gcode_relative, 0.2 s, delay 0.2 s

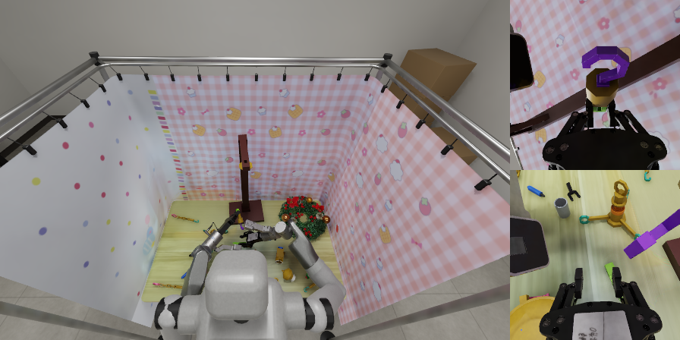R 361 31 125, 6 83 -56, 100 -10 -3, 35. L 444 57 264, 79 -60 11, 42 41 -81, 16. Camera -113 -31 1173, 69 0 -72, 0 -100 1

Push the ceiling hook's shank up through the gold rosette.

T1 G91 G1 X0.0 Y0.0 Z0.0 A0.0 B0.0 C0.0 S36.0
T2 G91 G1 X2.9 Y-4.6 Z-5.2 A0.2 B0.0 C0.0 S0.0
